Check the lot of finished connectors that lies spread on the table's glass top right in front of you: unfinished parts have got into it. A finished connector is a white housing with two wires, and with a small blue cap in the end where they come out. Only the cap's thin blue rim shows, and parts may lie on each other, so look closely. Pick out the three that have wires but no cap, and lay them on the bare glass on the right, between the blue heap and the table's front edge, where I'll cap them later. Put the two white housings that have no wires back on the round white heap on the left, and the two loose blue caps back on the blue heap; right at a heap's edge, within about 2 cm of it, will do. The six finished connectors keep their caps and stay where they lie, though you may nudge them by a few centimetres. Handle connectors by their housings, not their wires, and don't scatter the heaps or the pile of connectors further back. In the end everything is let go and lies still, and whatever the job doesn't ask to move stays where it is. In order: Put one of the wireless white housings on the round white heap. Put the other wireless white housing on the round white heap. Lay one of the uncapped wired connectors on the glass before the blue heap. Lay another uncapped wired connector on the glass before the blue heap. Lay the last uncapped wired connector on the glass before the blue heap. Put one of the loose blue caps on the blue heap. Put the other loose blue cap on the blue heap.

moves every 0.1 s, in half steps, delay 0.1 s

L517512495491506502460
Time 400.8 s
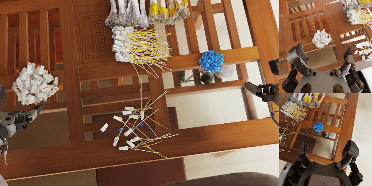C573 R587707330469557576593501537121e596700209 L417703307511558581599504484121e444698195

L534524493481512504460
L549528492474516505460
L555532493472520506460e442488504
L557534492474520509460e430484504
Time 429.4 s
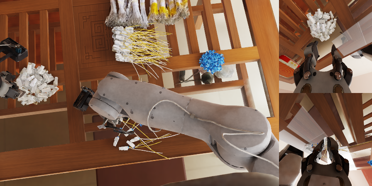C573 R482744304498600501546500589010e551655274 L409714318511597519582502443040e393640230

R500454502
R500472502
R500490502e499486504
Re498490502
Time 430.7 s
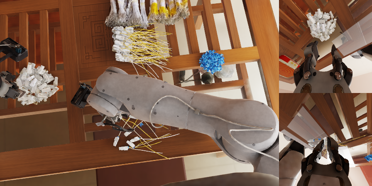C573 R482737304498600501546500589010e553650276 L409714318511597519582502443040e393640230

R561478511500492498491
R571482513500486498491
R579492513500482498491
R581498513500480500491e570470515
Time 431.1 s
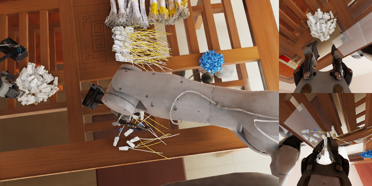C573 R493733304499600501538500593010e564647280 L409714318511597519582502443040e393640230

R579502513500478500491e567468510
R581500515502478498491
R579500513502478498491
R578502510500478498491
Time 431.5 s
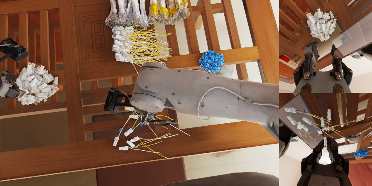C573 R507734306498600501521500598010e577642281 L409714318511597519582502443040e393640230

R578502510500478500491
R577502512500478500491
R580502511500478500491
R578502510500478500491
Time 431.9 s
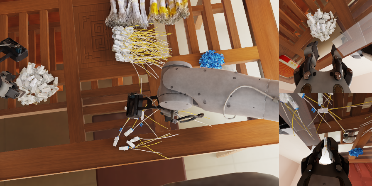C573 R522734307498600500503500600010e590639280 L409714318511597519582502443040e393640230

R578502508500480498491
R578502510500480498491
R576502508500478500491
R578502508500478500491
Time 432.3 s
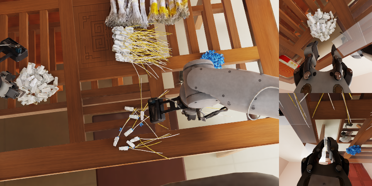C573 R536735309499600500486500599010e601637277 L409714318511597519582502443040e393640230

R578502508500478500491
R576502508500480500491e558508469
R548502504500490500491e537508479
R535514501500494502491
